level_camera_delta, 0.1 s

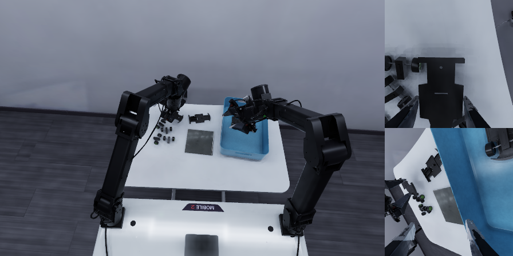R 163 800 554, -58 76 29, 64 65 -42, 63. L -82 885 646, -12 98 18, 47 -11 88, 49. Camera 938, 1 84 54, 100 -1 0

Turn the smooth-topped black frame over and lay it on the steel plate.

R482477483499507523501 L521478489513500478487
